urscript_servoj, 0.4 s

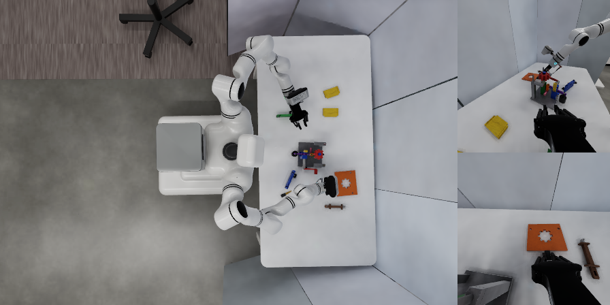R joints 39 115 -117 -51 10 37 44, 508 -162 17, 61 6 -79, 9 -100 0, 16. L joints -25 -77 161 64 -14 40 -34, 348 132 102, 40 -79 -47, -89 -46 0, 19. Camera -17 -50 2007, 0 3 -100, 100 -2 0
servoj([0.6753, 2.0091, -2.0504, -0.8838, 0.1802, 0.6471, 0.7607]) # right
rq_move(186) # right
servoj([-0.4417, -1.3406, 2.8121, 1.1198, -0.2471, 0.6932, -0.6020]) # left
rq_move(174) # left

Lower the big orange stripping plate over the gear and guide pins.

servoj([0.6710, 2.0022, -2.0526, -0.8859, 0.1873, 0.6403, 0.7575]) # right
rq_move(230) # right
